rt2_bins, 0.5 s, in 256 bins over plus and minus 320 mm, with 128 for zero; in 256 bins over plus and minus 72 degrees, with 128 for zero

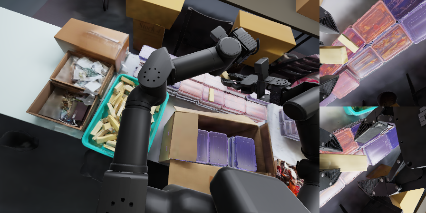R 601 -84 350, 50 52 -69, 80 -58 14, 32. L 622 -43 370, 30 -23 -92, 71 -59 38, 80. Camera 100 232 916, 37 -5 -93, 28 -95 16

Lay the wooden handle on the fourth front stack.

0 141 67 74 127 153 102 255 128 128 128 128 128 128 66
